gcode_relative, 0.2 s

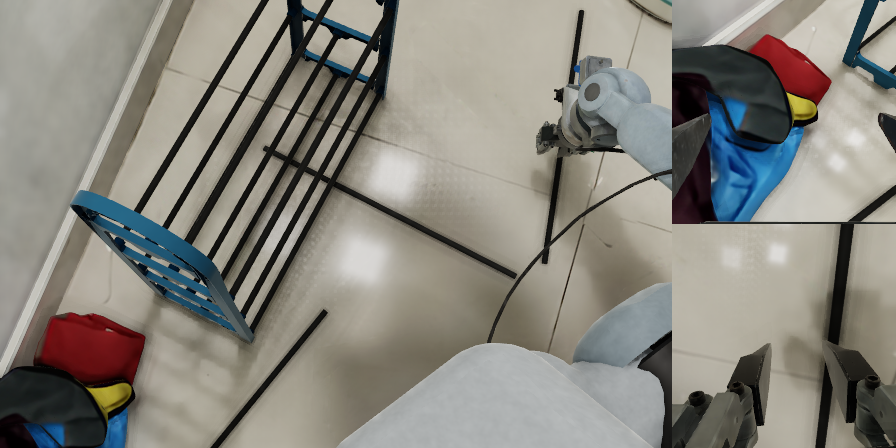R 305 -562 70, 11 -2 -99, -65 -75 -6, 35. L 302 333 234, 77 -23 -59, -27 -96 1, 101. Camera 106 47 1455, 22 -16 -96, -59 -81 0

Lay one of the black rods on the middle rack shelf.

T1 G91 G1 X0.0 Y-10.5 Z-12.8 A0.5 B1.9 C-2.2 S34.9
